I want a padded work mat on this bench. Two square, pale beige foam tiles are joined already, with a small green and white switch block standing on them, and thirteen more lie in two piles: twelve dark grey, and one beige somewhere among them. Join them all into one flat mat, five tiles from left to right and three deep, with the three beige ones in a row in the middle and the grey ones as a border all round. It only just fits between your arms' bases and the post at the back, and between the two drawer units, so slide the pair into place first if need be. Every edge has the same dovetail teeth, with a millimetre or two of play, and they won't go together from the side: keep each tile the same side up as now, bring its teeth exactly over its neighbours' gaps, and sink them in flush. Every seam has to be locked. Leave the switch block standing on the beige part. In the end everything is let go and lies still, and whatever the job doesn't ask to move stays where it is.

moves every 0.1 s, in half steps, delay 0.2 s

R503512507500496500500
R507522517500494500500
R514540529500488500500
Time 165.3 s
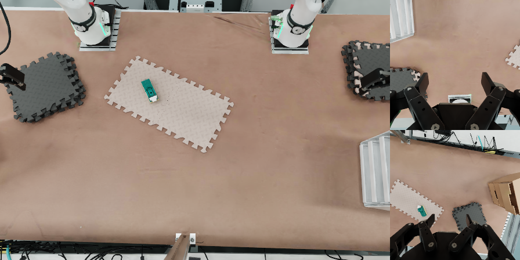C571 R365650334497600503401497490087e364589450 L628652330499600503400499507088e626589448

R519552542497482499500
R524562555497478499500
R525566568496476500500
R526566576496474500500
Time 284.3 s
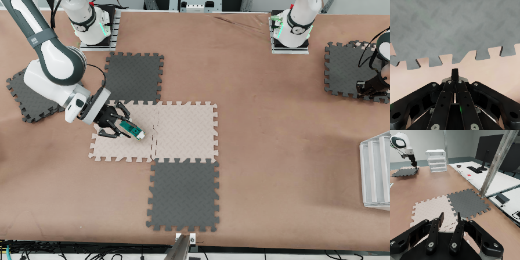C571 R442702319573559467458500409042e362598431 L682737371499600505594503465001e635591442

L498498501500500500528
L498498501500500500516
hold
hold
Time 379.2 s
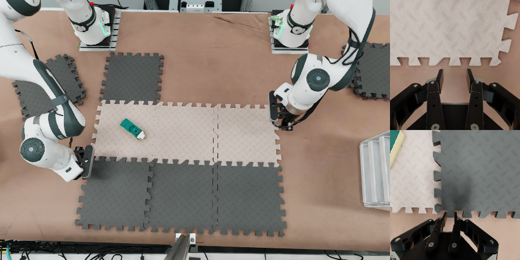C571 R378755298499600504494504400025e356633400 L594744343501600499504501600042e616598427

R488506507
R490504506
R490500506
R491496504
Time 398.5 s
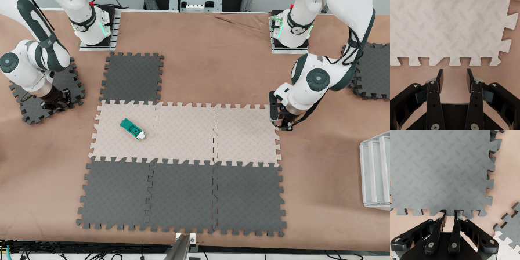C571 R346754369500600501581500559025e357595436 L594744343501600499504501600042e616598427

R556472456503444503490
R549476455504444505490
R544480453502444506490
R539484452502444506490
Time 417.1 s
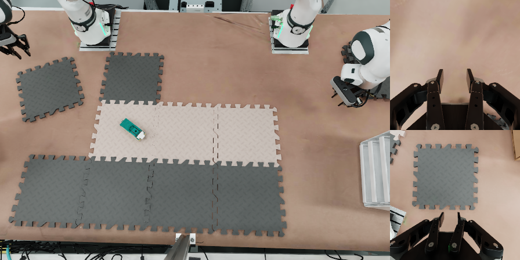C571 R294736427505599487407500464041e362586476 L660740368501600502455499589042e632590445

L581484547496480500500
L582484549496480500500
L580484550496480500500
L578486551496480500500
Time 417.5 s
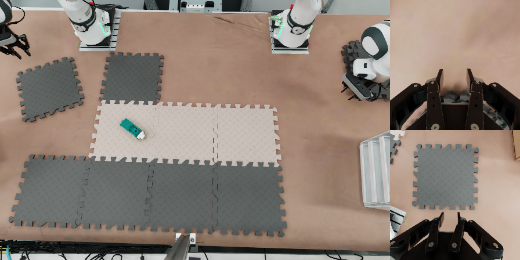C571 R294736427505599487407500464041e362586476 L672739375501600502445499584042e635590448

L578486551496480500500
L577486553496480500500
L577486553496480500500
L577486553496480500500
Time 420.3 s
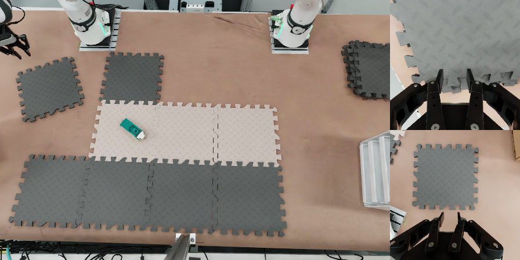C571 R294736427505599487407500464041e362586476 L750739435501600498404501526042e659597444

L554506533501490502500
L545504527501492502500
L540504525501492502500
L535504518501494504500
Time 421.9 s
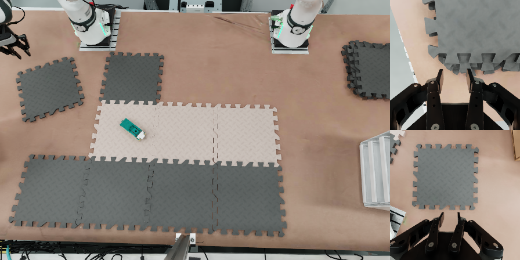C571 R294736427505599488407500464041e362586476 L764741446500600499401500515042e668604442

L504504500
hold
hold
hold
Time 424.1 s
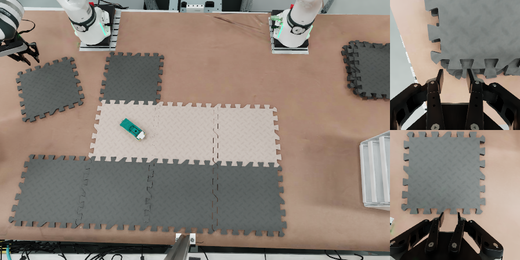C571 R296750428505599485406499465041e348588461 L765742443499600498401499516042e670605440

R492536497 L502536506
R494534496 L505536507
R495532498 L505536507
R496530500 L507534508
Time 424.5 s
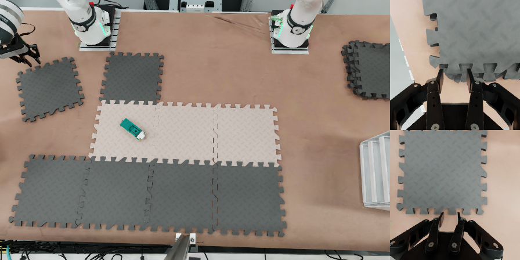C571 R295754428505599486406500465041e345590456 L764743442498600497401499515042e670605440

R494530500 L507532508
R494528502 L509530507
R494528502 L509528507
R494526502 L509528507
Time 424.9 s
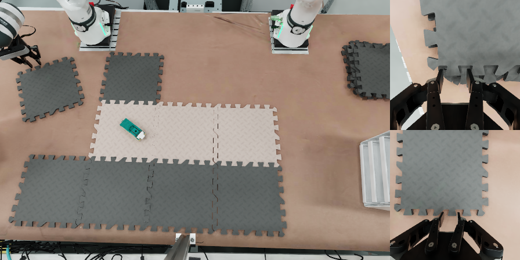C571 R295755428505599487407500464041e344591454 L764745442498600497401498515042e671606439

R494526502 L509528507
R494524502 L510526509
R494522502 L510524509
R494520502 L509522507
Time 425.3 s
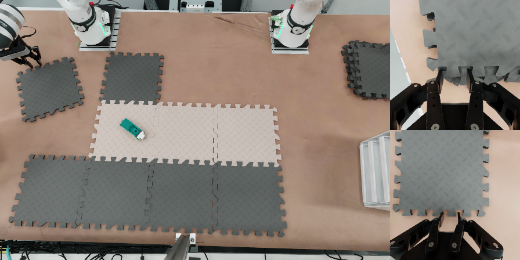C571 R295756428505599487407500464041e343591452 L764746442498600497401498515042e671607439

R494520502 L509522507
R495518504 L509522507
R497516503 L507520506
R497510503 L506516504
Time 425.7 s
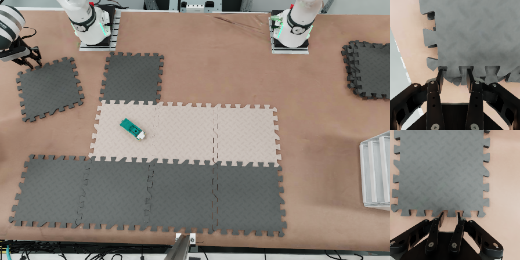C571 R294757428505599487407500464041e342592451 L764747442499600498401499515042e672607439

L505508502
L504500500
R501494497498500501460 L506494498500500500460
R503492497498500501460 L506492498500500500460
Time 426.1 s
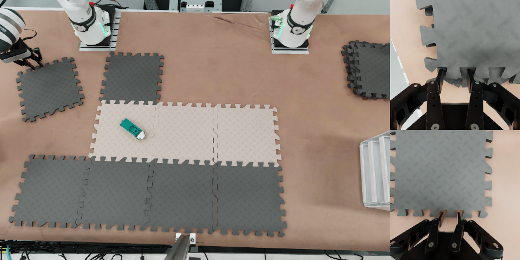C571 R294760428506599489407501464041e340594448 L764750443499600499401499515042e673608438

R504492499498500501461 L501494497500500500460
R504494499498500501473 L497496499500500500474
R504494499498500501474 L496498501500500500474
R504494499498500501474 L496498500501500502475
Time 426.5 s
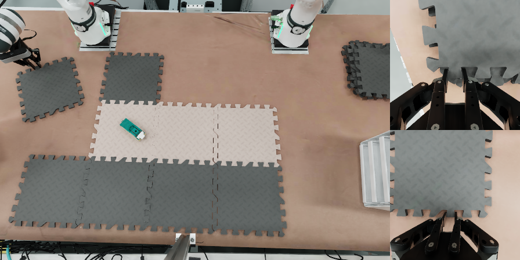C571 R293760428506599488407501464026e340594448 L765749443500600499401500515026e673609438

R504494499 L496498500
R504494499 L496498500
R504494500 L496498500
R504494500 L496498501
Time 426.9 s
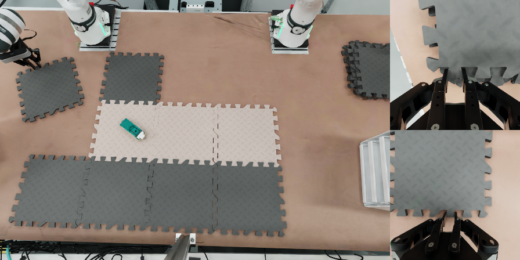C571 R293760428505599488407501464025e340594448 L765749443500600499401500515025e673609438

R505496502 L496498501
R503498503 L496498501
R503500503
hold
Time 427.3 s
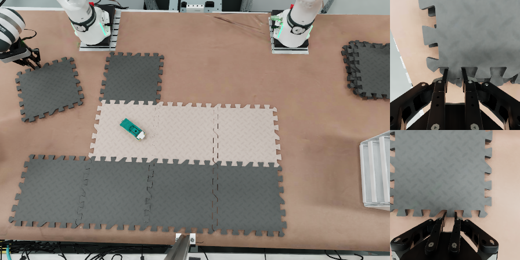C571 R294759428505599487407500464025e341593448 L765749443500600499401500515025e673609438

hold
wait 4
R500478500 L494474496
R499456498 L491450493500502500490
R506442483500504500490 L467448472497510499490
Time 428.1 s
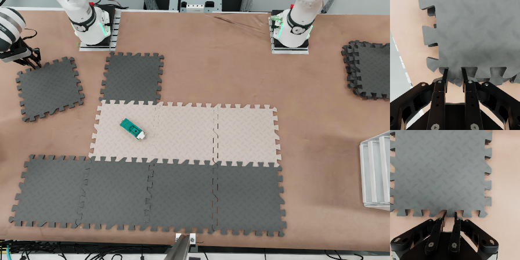C571 R294759428505599487407500464025e341593450 L765749443499600499401499515025e672608438

R518434465497508499490 L445454453497518499490
R529444459497508497490 L436470452496516500490
R539458446499510496490 L419486448496520500490
R541470441499512496490 L415494448497522499490
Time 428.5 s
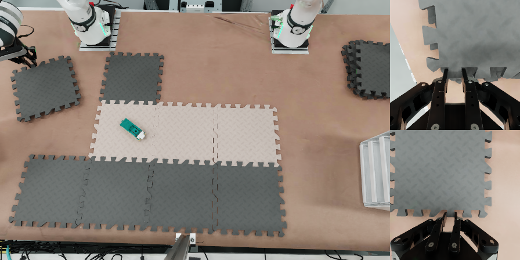C571 R293752426504599488406499465025e345590456 L763743439499600500402499521025e669605438

R536484449501512497490 L427496458497520497490
R540488443503512497490 L426496454496520495490
R538490440503512497490 L424494450496522495490
R534490446503512497490 L433492456496520495490
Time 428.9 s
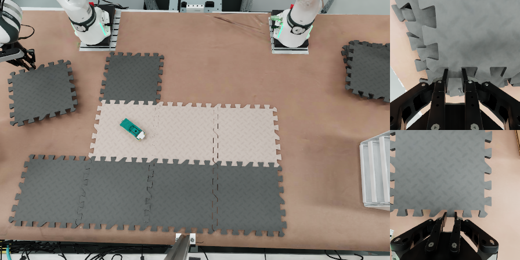C571 R297747417503599486404499471025e350588461 L753743432497600501405497531025e663601439

R535486441504512499490 L429492451496522495490
R534484435504514499490 L425490446495524493490
R528486441502514499490 L432492454495520493490
R533486437502514499490 L426492450493520494490
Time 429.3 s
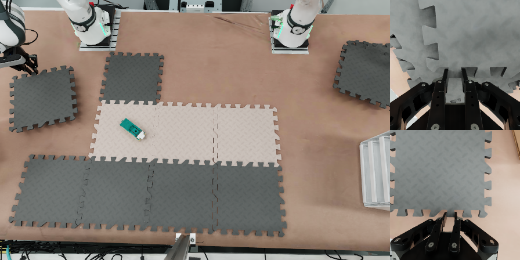C571 R302746410503599486403500477025e352588461 L743743425497600501409496541025e658598440

R537486436502516499490 L421490447494520496490
R531488443502514499490 L433490456494518496490
R539486441502516499490 L429490451493518494490
R546486443502516499490 L426490448493518494490
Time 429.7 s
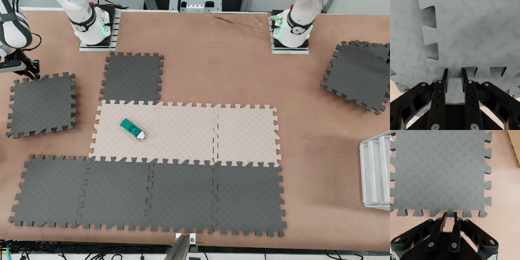C571 R308744402502599486401500484025e355588460 L733743418496600502414496551025e653596442

R543486451503514501490 L433490456493516494490
R553486455503516501490 L425490452493518494490
R560486461503516501490 L422490449493518494490
R555488470502514499490 L431490456493516494490
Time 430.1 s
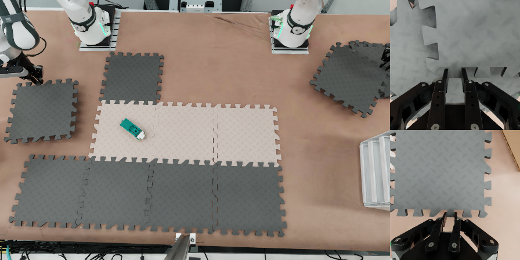C571 R314742395501599486400500492025e357587460 L724743412497600502419496559025e649594444

R563488475504514500490 L425488452491516495490
R569488479506514500490 L423488451491516495490
R562490484506512500490 L431488456492514497490
R564492477512510497490 L426488454492516497490
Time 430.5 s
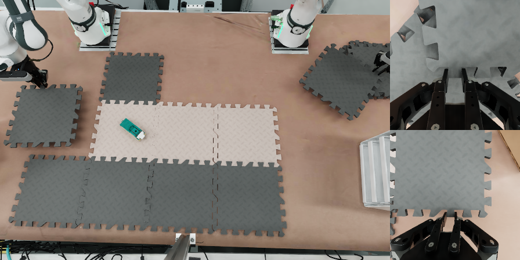C571 R322741389500599485400500500025e360587461 L714743406497600503425496566025e646592446

R564492471516508496490 L421488454492516497490
R555494470516506498490 L430490459491514495490
R547502460518504497490 L423490457491514495490
R539510457520502496490 L418490457491514495490
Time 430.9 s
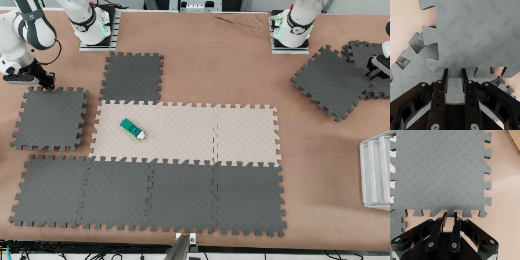C571 R331740386501599489400501505025e362587462 L703743400497600503431495572025e643591448

R528516461518502497490 L429488461492512497490
R515530468516502496490 L424488459490514497490
R506544478512502497490 L419488459490514497490
R501546487510502498490 L430488463490512497490
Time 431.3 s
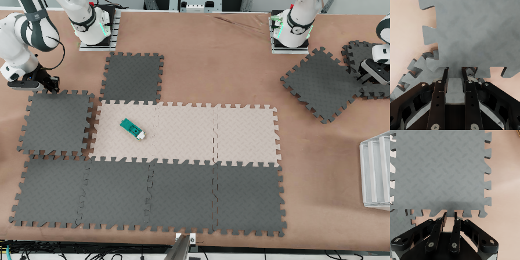C571 R338738382502600494400502505025e363587460 L693743394497600503437496577025e640590449

R498538490508502499490 L421488463492512497490
R495528487506502500490 L418488461492512497490
R495520487 L427488467492510497490
R494516485 L420488465490510497490
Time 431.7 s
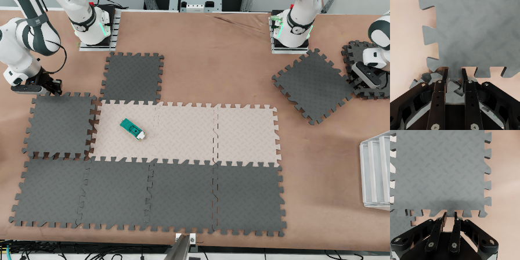C571 R339742381503600497400503506025e361588456 L682743389497600504443496582025e638589450

R495514487 L418490466490510497490
R496514489 L426490471490508497490
R495514493 L420490471490510497490
R497510497 L415488471490510497490
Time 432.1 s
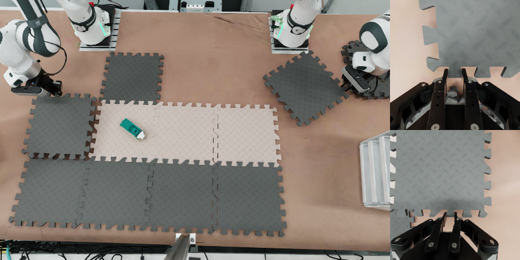C571 R338743380503600497400503506025e360589454 L671743384498600504447496585025e635589450

R496504501 L425488474490508497490
L419488474491510499490
R499494503 L415488476491510499490
R501492504 L425488480491508499490
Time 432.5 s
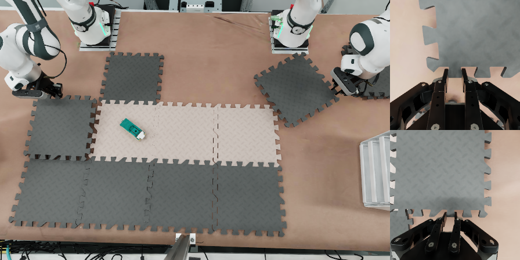C571 R338745379503600499400503507025e358589451 L660743381498600503452496588025e633589450

R501492504 L417490481491508499490
R501492504 L411490481491510499490
R501494504 L421490484491508499490
R501494504 L415490486491510499490
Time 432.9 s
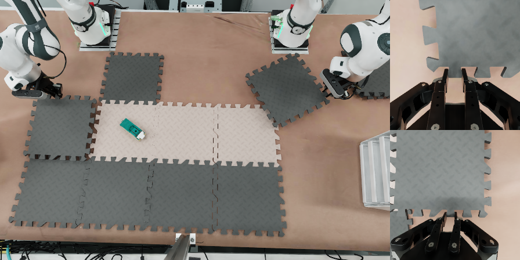C571 R338745379503600499400503507025e358590451 L649743378499600504457496590025e631589450

R501494504 L411488488492510501490
R501494504 L424488492492508501490
R502496506 L416488494492508501490
R502498506 L411488497492510501490
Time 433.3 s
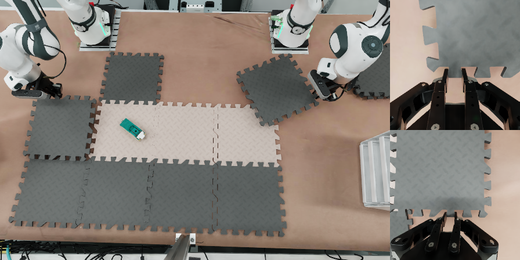C571 R338745379503600499400503507025e358589451 L637743376499600504463496593025e628588450

R502500506 L420490499492508501490
R504502505 L413490502493508503490
R504502505 L410490506493510503490
L421490506493508503490
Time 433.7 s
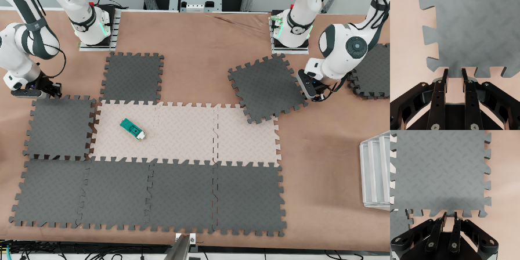C571 R338744379503600499400503506025e358589452 L625743375500600504468497595025e626588450

L414490510493508503490
L409490515493508503490
L420490515491506506490
L416490520491508506490
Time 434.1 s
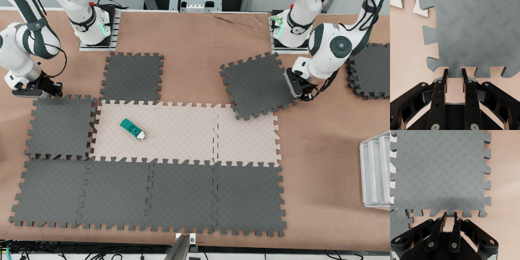C571 R338744380503600499400503506025e358589452 L613743376501600504474497597025e623588450

L413490524491508506490
L423488522493506505490
L417488529493506505490
L414488532493508505490
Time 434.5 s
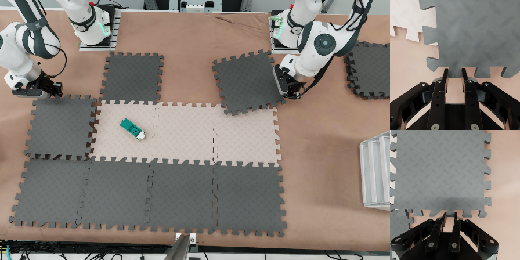C571 R338744380503600499400503506025e358589452 L602743379501600503481497598025e621588451

L424488530494506507490
L420488536494506507490
L417488539494508507490
L428488535494506507490
